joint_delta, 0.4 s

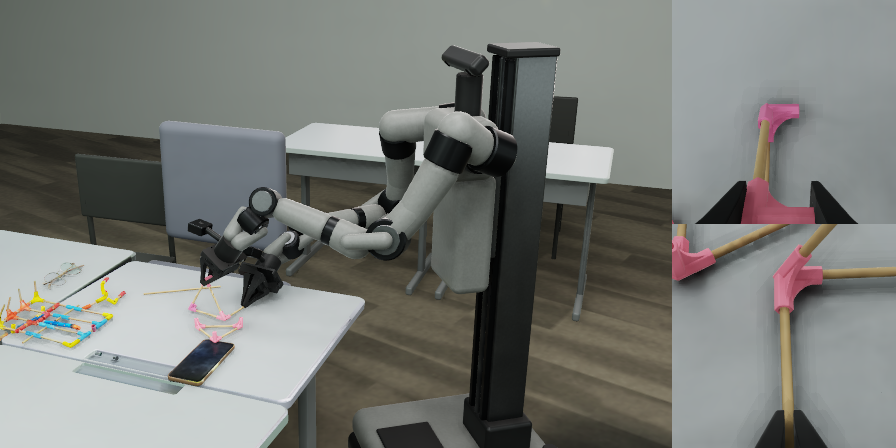R joints 10 30 -12 -118 4 32 -32, 540 -86 13, 59 60 -54, 72 -70 0, 3. L joints -23 -8 -29 -86 -13 69 -26, 626 -71 90, 45 -36 -81, -68 -73 -5, 24. Torso joints 452. Base. Camera 732 1607 832, -22 -91 -34, -97 24 0

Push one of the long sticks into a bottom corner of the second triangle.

R496492497509497501503497 L505498492492511503488476 B500500500
